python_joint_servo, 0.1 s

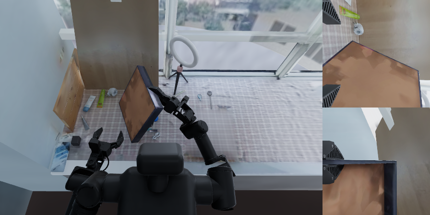R joints -19 -18 20 -102 -149 22 -15, 536 45 352, 52 80 29, -18 44 -88, 8. L joints 53 24 23 -151 32 19 1, 370 263 193, 95 -17 -26, -17 -99 2, 108. Camera -128 -1 1215, 53 -1 -85, 0 -100 2
right.servo_j([-0.324, -0.322, 0.345, -1.788, -2.608, 0.376, -0.259])
right.gripper.move(0.008)
left.servo_j([0.927, 0.414, 0.394, -2.639, 0.551, 0.337, 0.014])
left.gripper.move(0.108)

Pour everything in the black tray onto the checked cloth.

right.servo_j([-0.341, -0.341, 0.374, -1.713, -2.681, 0.415, -0.172])
right.gripper.move(0.000)
